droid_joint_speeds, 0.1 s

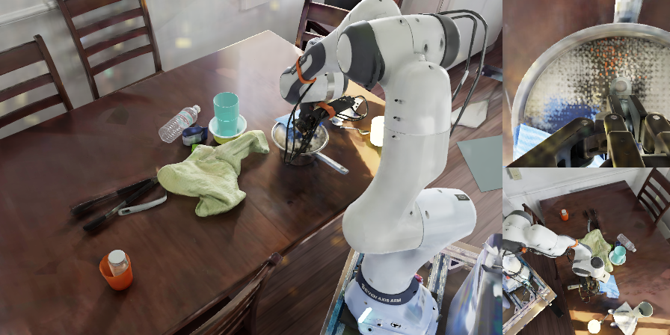R joints -54 23 2 -122 1 146 -25, 349 -455 109, 0 1 -100, 46 89 1, 13. Camera 63 586 1060, 29 -63 -72, -90 -43 1

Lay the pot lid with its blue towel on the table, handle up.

[0.00, -0.40, 0.01, -0.43, 0.00, 0.52, 0.00, 1.00]
